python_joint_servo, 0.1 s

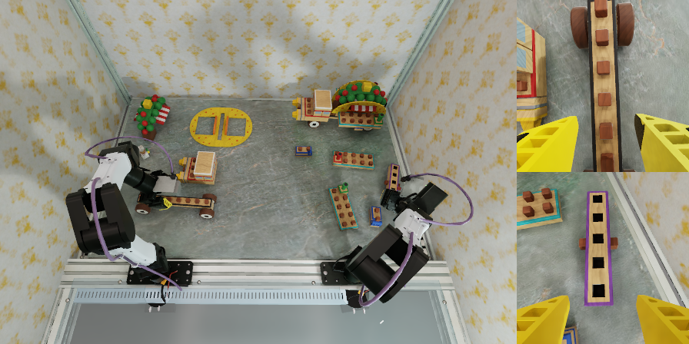R joints -48 64 27 -14 -19 -22, 231 -476 77, 64 -22 -73, -32 -95 0, 58. L joints 19 89 58 -69 28 112, 230 289 89, -2 -49 -87, -100 7 -1, 50. Camera -165 3 954, 49 -1 -87, 0 -100 1
right.servo_j([-0.840, 1.125, 0.476, -0.237, -0.334, -0.380])
right.gripper.move(0.058)
left.servo_j([0.329, 1.557, 1.004, -1.196, 0.483, 1.959])
left.gripper.move(0.050)

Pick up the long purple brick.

right.servo_j([-0.818, 1.172, 0.437, -0.127, -0.335, -0.363])
right.gripper.move(0.057)
